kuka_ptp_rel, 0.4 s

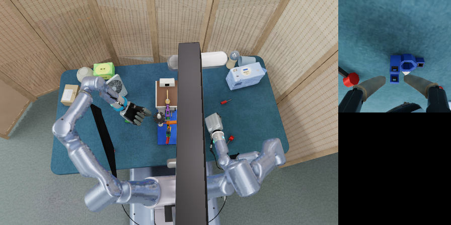R joints 24 -93 12 -114 135 -79 84, 338 -261 62, 12 -37 -92, 95 32 -1, 25, tips 3 75 131, 5 124 138, -7 87 84, -25 86 81, -44 91 80. L joints -65 -64 -51 -60 50 -85 272, 346 84 291, -21 -98 -3, 1 3 -100, 8, tips -1 76 133, 1 110 140, 11 83 87, 29 84 82, 48 90 80. Camera -38 22 1253, 37 -2 -93, -8 -100 -1

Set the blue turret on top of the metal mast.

R: GRIP(30.1)
L: PTP_REL {A1 0.46, A2 0.04, A3 -0.05, A4 1.79, A5 -0.03, A6 -1.18, A7 1.75}
L: GRIP(13.2)
